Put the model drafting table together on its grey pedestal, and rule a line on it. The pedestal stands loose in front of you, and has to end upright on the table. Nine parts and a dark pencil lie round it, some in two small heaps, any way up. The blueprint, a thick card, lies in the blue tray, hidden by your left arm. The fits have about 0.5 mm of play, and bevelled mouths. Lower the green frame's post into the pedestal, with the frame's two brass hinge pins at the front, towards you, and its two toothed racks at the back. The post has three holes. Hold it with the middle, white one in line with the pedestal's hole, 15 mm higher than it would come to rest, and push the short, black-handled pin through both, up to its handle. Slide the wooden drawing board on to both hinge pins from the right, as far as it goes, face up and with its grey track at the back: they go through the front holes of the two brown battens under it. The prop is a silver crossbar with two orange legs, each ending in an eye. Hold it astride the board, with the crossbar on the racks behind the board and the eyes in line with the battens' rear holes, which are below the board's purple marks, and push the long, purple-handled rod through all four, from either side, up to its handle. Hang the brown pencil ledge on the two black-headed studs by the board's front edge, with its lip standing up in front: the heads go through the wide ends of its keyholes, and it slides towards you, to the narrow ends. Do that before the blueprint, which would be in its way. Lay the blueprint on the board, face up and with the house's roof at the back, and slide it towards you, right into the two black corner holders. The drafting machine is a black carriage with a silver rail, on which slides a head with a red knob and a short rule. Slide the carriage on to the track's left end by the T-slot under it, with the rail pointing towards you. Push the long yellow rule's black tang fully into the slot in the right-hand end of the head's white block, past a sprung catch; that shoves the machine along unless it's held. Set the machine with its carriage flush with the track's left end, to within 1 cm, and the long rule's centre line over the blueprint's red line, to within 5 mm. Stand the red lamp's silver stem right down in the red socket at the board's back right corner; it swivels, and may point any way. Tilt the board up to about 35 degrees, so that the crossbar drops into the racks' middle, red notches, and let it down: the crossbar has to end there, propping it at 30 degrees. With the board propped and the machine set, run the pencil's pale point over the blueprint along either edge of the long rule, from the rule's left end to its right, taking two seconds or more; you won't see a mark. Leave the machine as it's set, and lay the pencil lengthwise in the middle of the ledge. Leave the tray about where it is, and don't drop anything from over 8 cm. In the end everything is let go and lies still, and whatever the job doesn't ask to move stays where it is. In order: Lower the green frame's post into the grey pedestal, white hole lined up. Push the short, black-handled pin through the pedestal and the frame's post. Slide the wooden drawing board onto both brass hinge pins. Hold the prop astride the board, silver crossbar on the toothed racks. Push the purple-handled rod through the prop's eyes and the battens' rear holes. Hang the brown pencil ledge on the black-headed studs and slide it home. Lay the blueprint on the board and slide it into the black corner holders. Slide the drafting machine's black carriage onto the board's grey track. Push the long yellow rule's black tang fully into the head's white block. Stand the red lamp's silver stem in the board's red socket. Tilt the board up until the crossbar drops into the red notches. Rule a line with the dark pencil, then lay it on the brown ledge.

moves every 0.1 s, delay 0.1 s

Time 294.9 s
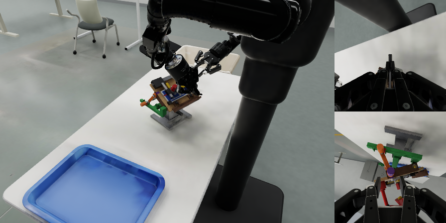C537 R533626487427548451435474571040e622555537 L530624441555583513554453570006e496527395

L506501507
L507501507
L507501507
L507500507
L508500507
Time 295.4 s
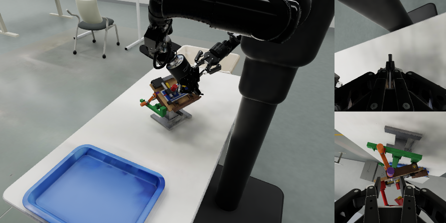C537 R533626487427548451435474571040e622555537 L532624442555583513554454571006e497527396

L508500507
L508500508
L508500508
L508500508
L508499508
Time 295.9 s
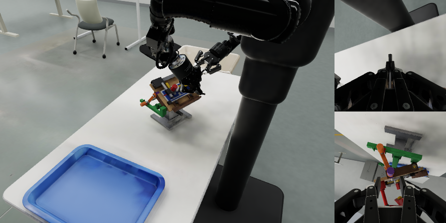C537 R533626487427548451435474571040e622555537 L534625443555583512554454571006e497527398

L508499508
L508499508
L509500508
L509500507
L509500507
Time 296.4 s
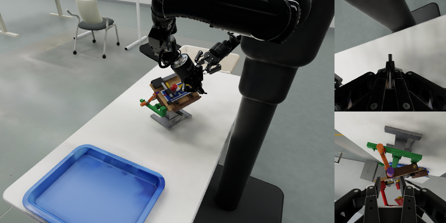C537 R533626487427548451435474571040e622555537 L536625445555583513554454571006e498528399

L508500507
L508500507
L508500508
L508499508
L508499508e500505502
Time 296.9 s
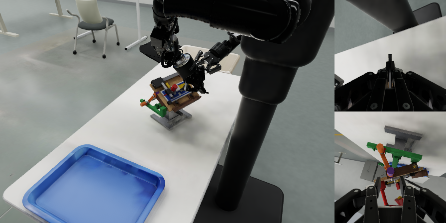C537 R533626487427548451435474571040e622555537 L538625447555583512554454571006e498528401

L508499508e500506501
L508500508
L509500506
L509501507
L509501507
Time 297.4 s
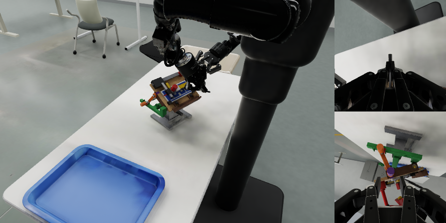C537 R533626487427548451435474571040e622555537 L540625449555583513554454570006e498529402

L509501507
L509500507
L509500507e499508500
L508500507e499509500
L507500506
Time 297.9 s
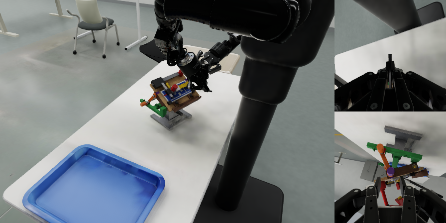C537 R533626487427548451435474571040e622555537 L542626450555583512554454570006e498530402

L505500504
L503500503
L503500502
L502500502
L502500502
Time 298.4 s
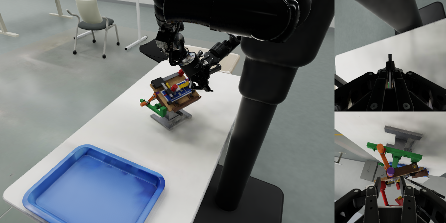C537 R533626487427548451435474571040e622555537 L543626451555583513554454570006e498532402

L501499501
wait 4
L501500500
L502500500
L504499499
L506499498
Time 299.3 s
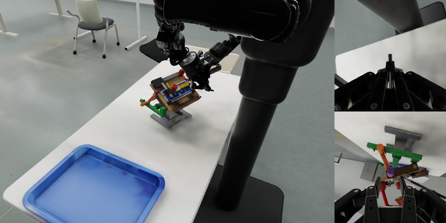C537 R533626487427548451435474571040e622555537 L543626451555583513554453570006e498532402

L509496494
L512493491e497498490
L509485485499494501495e494488479
L506478480498488502495
L502474476497481503495
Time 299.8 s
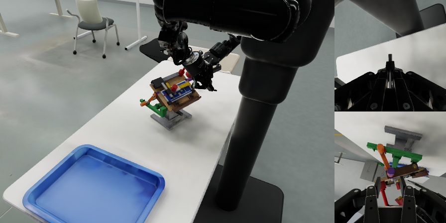C537 R533626487427548451435474571040e622555537 L546623448554583514551454573006e497529397

L499471474496476504495
L497472475495472505495
L495474475495469505495
L493478476494468506495
L492481478494467506495
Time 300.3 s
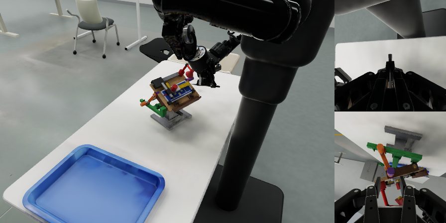C537 R533626487427548451435474571040e622555537 L546615442545586525532459585006e496521387

L491485481493467506495
L490488484493466505495
L489493487493466505495
L488496490494466505495
L487501493494466506495
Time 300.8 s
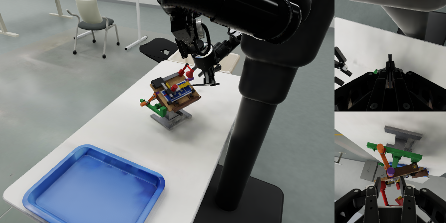C537 R533626487427548451435474571040e622555537 L543612438532589532504465594006e497517379

L485504496494466506495
L484509501494467506495
L484513503493467506495
L483518506493467506495e496516522
L483522509493467506495e495521528
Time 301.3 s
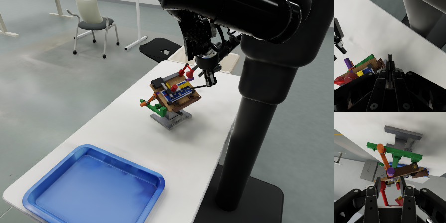C537 R533626487427548451435474571040e622555537 L539614440515592535474469592006e496519381

L482526512493467506495
L481530514493467506495
L480533517493469506495
L481533517494472505495
L482532514494476505495
